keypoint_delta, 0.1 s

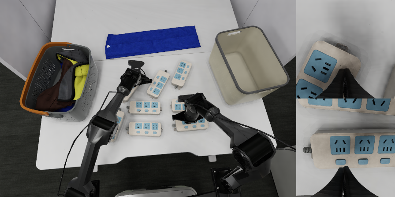R 179 914 248, 4 100 -7, 100 -3 9, 0. L -72 963 493, 4 93 37, 99 1 -14, 0. Camera 1004, -2 93 37, 100 2 0

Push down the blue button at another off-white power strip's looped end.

R502496489494500509494501509 L500502501498502495498502494
